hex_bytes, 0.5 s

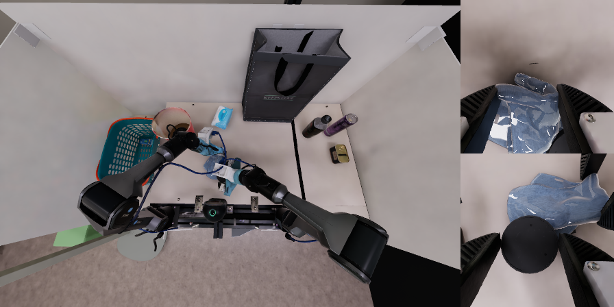R -32 632 77, -46 88 15, 31 0 95, 73. L -72 646 190, 37 93 6, 91 -35 -21, 68. Camera 690, 0 96 28, 100 0 0

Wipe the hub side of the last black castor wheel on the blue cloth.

876A567B98167FD7ED6A37FC8028027FE7F47FC866
